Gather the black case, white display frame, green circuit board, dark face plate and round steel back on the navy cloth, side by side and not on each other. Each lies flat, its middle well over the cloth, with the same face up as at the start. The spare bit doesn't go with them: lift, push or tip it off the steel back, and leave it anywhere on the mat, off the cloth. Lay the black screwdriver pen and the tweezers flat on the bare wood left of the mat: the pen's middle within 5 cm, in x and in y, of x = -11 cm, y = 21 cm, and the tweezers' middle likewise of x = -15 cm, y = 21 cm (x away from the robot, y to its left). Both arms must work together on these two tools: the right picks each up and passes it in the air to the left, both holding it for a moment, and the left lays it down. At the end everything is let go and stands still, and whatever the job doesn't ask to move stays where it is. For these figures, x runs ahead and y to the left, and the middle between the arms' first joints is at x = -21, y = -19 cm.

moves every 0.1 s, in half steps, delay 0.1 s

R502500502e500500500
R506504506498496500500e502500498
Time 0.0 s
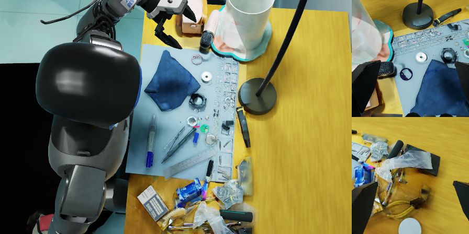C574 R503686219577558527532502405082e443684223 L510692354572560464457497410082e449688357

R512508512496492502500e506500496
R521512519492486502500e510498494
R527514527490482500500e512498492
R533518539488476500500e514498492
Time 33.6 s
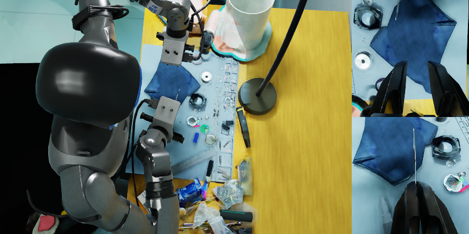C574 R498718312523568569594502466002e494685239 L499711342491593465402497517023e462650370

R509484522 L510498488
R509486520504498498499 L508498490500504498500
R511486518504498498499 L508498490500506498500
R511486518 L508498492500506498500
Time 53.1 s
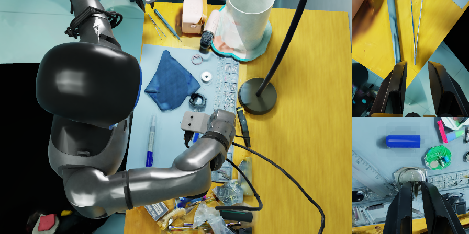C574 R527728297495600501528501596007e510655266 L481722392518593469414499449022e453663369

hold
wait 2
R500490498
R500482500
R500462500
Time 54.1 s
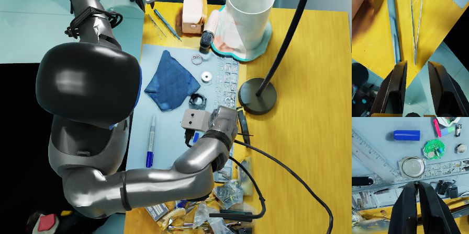C574 R527721296496600499527502596005e510649265 L481722392518593469414499449022e453663369

R500494504
R500494504
R500494506
R500496504
R502496502
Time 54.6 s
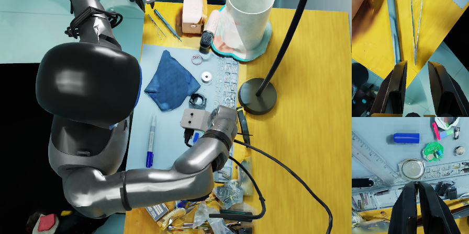C574 R527721296495600500527502596005e510649265 L481722392518593469414499449022e453663369

hold
hold
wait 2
R494502498
R486504498
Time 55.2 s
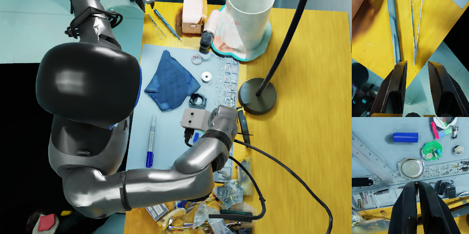C574 R527721297495600500528501596005e510648264 L481722392518593469414499449022e453663369

R476504497
R470506495
R468508491
R476508493
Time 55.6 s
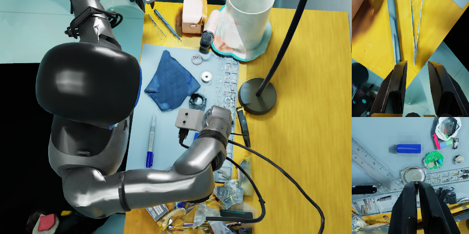C574 R523721296495600501528501596005e510647264 L481722392518593469414499449022e453663369

R476506493
R474506493
R468508491
R470508491
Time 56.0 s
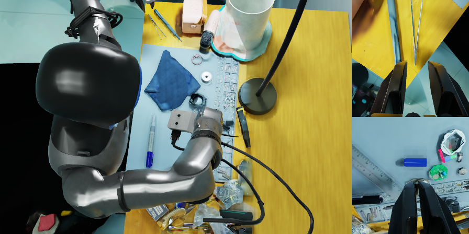C574 R519722296495600501528501596005e510645263 L481722392518593469414499449022e453663369

R470508491
R468508491
R466508491
R470506491
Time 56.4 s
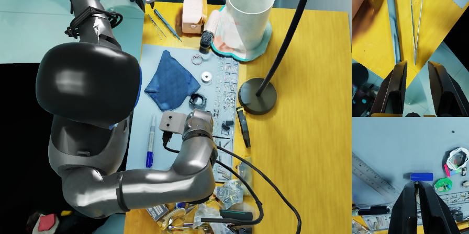C574 R513722295496600501528501596005e509644263 L481722392518593469414499449022e453663369

R470508493
R468510493
R468510493
R472516495
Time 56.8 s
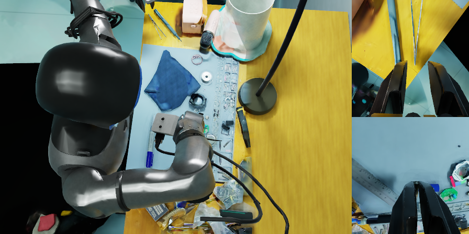C574 R509723294496600500529501596005e509644264 L481722392518593469414499449022e453663369

R480522497
R486526498
R490526496
R494522496
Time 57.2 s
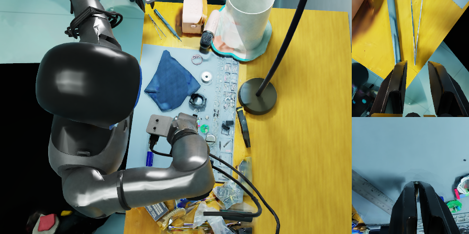C574 R506726294495600500528501596005e509645265 L481722392518593469414499449022e453663369

R500516496
R498512496
R496508498
R494508498500498502514
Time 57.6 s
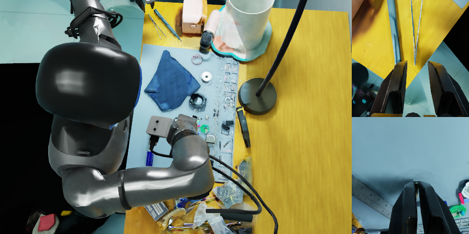C574 R506728293496600500529501596005e510647265 L481722392518593469414499449022e453663369

R494506498500498502511
R494506498500498502508
R496504498
R496504498
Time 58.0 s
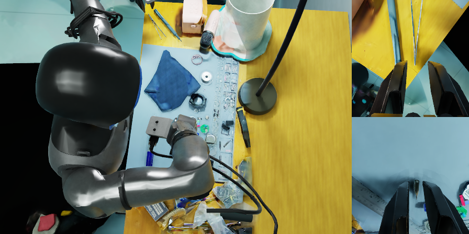C574 R506728293495600500528501596015e510647265 L481722392518593469414499449022e453663369

R498502500
R500490500
R500480500
R500476502
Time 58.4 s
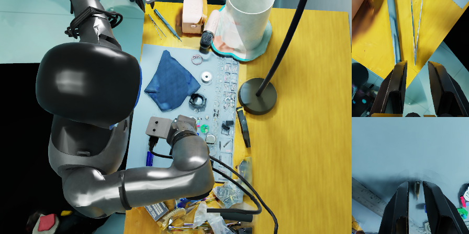C574 R506728293496600500528501596015e510647265 L481722392518593469414499449022e453663369

R498478502
R510478504500498504505
R522476503502498506505
R532482507504496506510
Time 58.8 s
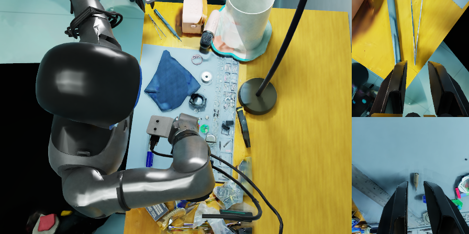C574 R506725293494600500527502596018e509644264 L481722392518593469414499449022e453663369

R538488507504496504509
R536494507504496504505
R532496505502496504500
R530496503502496502508
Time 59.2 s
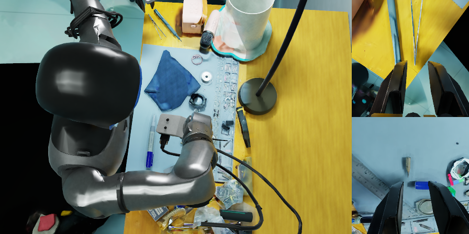C574 R512723294490600502525500597027e510645262 L481722392518593469414499449022e453663369

R530496503502498502508
R526498503502498504505
R528498503
R524496503502498502500
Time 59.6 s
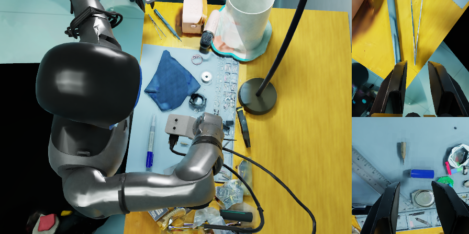C574 R516723294488599503523500597034e510647261 L481722392518593469414499449022e453663369

R520496505
R518496505502498502507
R516496505502498502507
R516494505
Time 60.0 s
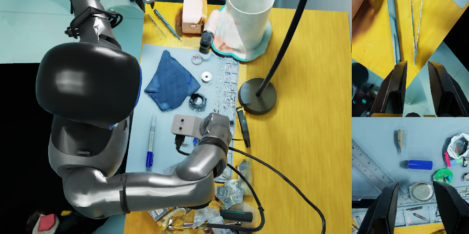C574 R520723295487599503522500598039e510649261 L481722392518593469414499449022e453663369

R516494505
R514494506502498502500
R514496506
R514496506
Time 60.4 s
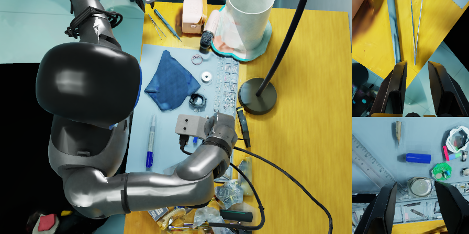C574 R522723295485599503521500598040e510650262 L481722392518593469414499449022e453663369

R512494506
R512494504
R512496506502500500500
R510496506
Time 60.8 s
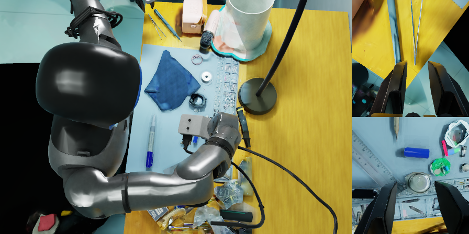C574 R523723295485599503520500598040e510652262 L481722392518593469414499449022e453663369

R512496506
R512494504502500502500
R512496504
R512494504
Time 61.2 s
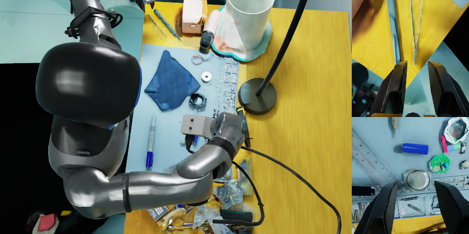C574 R525723295484599503519500598040e510653263 L481722392518593469414499449022e453663369

R512494506
R508494506
R506494506
R504494504
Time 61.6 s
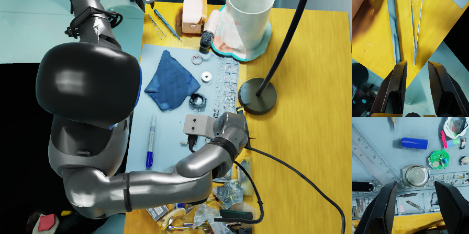C574 R526723295484599503519500598040e510654263 L481722392518593469414499449022e453663369

R504496504
R502496504
R502496504
R502496504
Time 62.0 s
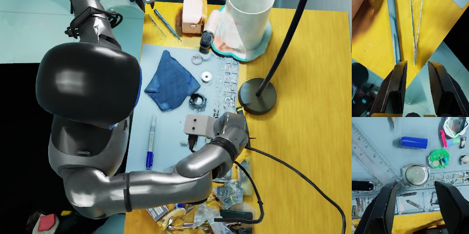C574 R526723295484599503519500598040e510654263 L481722392518593469414499449022e453663369

R502496502
R502498502
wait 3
R500506500
R498514500
R498524500500498500500
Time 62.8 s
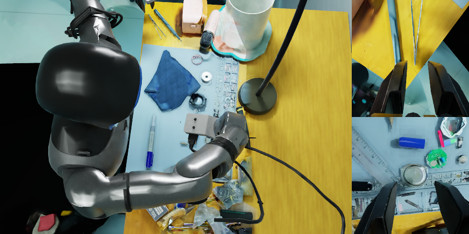C574 R526723296484599504520499598040e510655264 L481722392518593469414499449022e453663369

R498530496
R500522494
R500518494
R498520496
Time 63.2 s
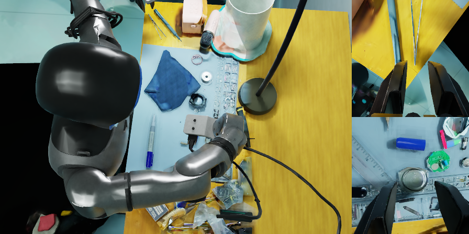C574 R526726296484599505520498598040e510657264 L481722392518593469414499449022e453663369

R496520496
R498516496
R498510494
R498508494
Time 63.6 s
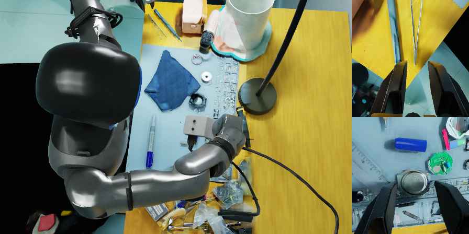C574 R526728296484599505519498598040e509659265 L481722392518593469414499449022e453663369

R496508494
R496506494
R496506494
R496504496
